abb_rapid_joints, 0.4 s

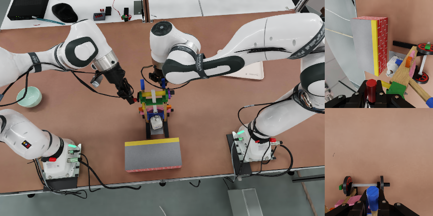R joints 29 -3 34 -124 -1 122 64, 238 -54 258, 4 -2 -100, 0 -100 2, 19. L joints -42 -21 -13 -141 -45 112 -128, 129 98 313, -48 -36 -80, 86 -1 -51, 17. Camera -264 -18 1050, 42 -2 -91, -8 -100 -1
T_ROB_R: MoveAbsJ [29.0,-2.8,34.2,-123.8,-0.6,122.0,64.4], vmax, fine, tool0;
T_ROB_R: g_MoveTo 19.4;
T_ROB_L: MoveAbsJ [-41.5,-20.9,-13.4,-140.7,-45.5,112.0,-128.1], vmax, fine, tool0;
T_ROB_L: g_MoveTo 17.4;

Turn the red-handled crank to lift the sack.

T_ROB_R: MoveAbsJ [29.0,-3.1,34.1,-124.7,-0.7,122.9,64.3], vmax, fine, tool0;
T_ROB_R: g_MoveTo 0.4;
T_ROB_L: MoveAbsJ [-40.7,-20.6,-12.5,-138.2,-43.9,109.6,-128.9], vmax, fine, tool0;
T_ROB_L: g_MoveTo 0.5;
